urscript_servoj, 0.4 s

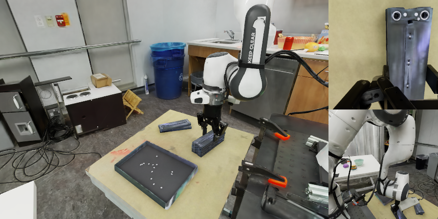R joints -23 39 -1 -142 -49 181 -49, 389 -101 -60, 0 0 -100, -97 26 0, 53. Camera 180 489 398, 54 -70 -47, -81 -59 -4
servoj([-0.4078, 0.6753, -0.0110, -2.4749, -0.8578, 3.1592, -0.8636])
rq_move(101)

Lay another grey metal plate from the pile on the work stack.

servoj([-0.4047, 0.6800, -0.0109, -2.4675, -0.8574, 3.1574, -0.8622])
rq_move(216)
